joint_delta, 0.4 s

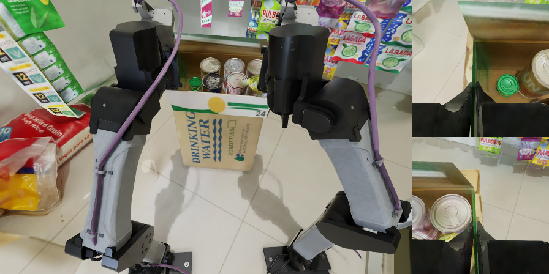R joints 42 93 138 -59 54 11, 334 -109 525, 97 -21 -14, -21 -98 0, 4. L joints -18 89 131 -53 -9 -1, 375 138 516, 97 -14 -17, -15 -99 -2, 3. Camera -81 65 797, 63 -1 -78, -5 -100 -2

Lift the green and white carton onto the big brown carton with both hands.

R421551516559394463496 L523584564530520512497
